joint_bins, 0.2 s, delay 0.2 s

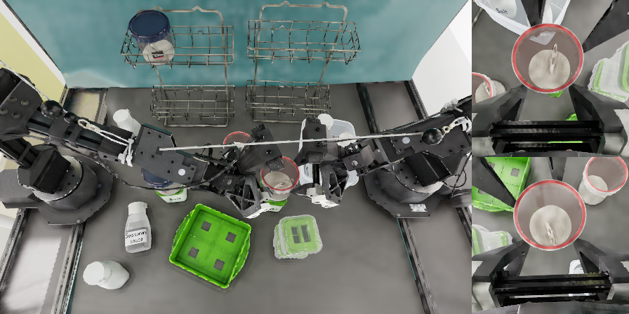R joints 16 -23 48 -26 33 39, -38 -133 161, 7 61 -79, 99 -12 0, 58. L joints -13 13 9 35 38 -54, -46 -61 163, 22 -62 -75, -94 -33 0, 55. Camera -258 -1 701, 45 0 -89, -2 -100 -1

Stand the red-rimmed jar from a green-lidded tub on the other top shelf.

129 125 120 132 139 122 216 128 125 122 123 136 135 213
